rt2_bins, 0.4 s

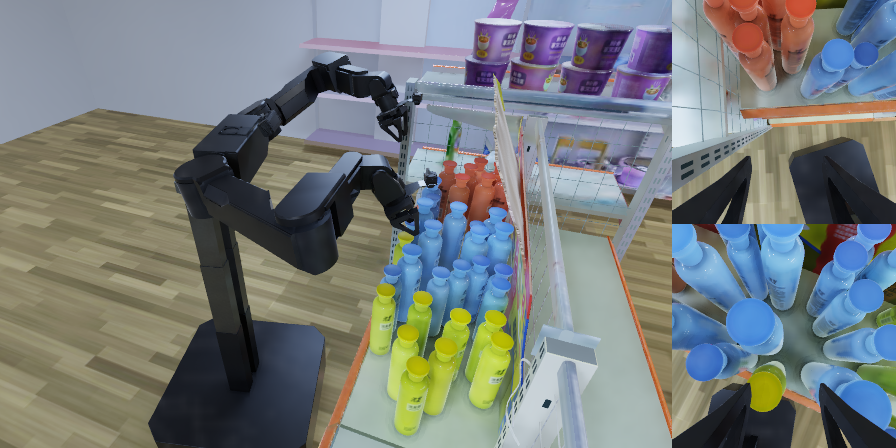R 587 -156 230, 53 9 -84, 17 -99 1, 53. L 560 238 300, 46 -14 -88, -29 -96 0, 55. Base. Camera 501 -960 770, -10 82 -56, 99 12 0

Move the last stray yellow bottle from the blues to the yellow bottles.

0 126 136 120 128 129 130 119 128 128 128 128 128 128 112 128 128 128
